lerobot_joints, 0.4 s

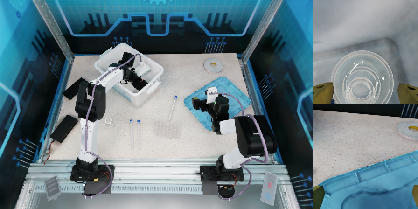R joints 4 90 21 46 -7 -5, 382 -253 86, 90 20 -38, 23 -97 3, 93. L joints -18 128 101 -35 20 30, 491 87 70, 31 -46 -83, -80 -60 3, 67. Camera -169 0 953, 50 0 -87, 0 -100 0
{"right_j1.pos": 4.3, "right_j2.pos": 89.7, "right_j3.pos": 21.0, "right_j4.pos": 46.1, "right_j5.pos": -7.1, "right_j6.pos": -5.1, "right_grip.pos": 100, "left_j1.pos": -17.8, "left_j2.pos": 127.8, "left_j3.pos": 100.7, "left_j4.pos": -35.4, "left_j5.pos": 20.4, "left_j6.pos": 30.1, "left_grip.pos": 72}

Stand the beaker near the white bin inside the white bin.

{"right_j1.pos": 4.3, "right_j2.pos": 89.7, "right_j3.pos": 21.0, "right_j4.pos": 46.1, "right_j5.pos": -7.1, "right_j6.pos": -5.1, "right_grip.pos": 100, "left_j1.pos": -17.7, "left_j2.pos": 126.8, "left_j3.pos": 100.8, "left_j4.pos": -34.8, "left_j5.pos": 20.2, "left_j6.pos": 30.2, "left_grip.pos": 73}
